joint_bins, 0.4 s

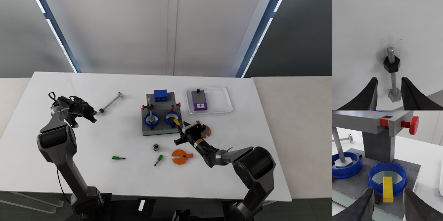R joints 37 103 -30 1 -51 1, 358 -60 117, 80 52 -30, 54 -84 -1, 33. L joints 24 118 -80 -37 46 -88, 448 410 77, 44 -22 -87, 69 71 16, 29. Camera -107 9 960, 55 1 -84, 4 -100 1

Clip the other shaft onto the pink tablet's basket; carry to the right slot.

128 128 128 128 128 128 87 139 143 115 116 143 121 77
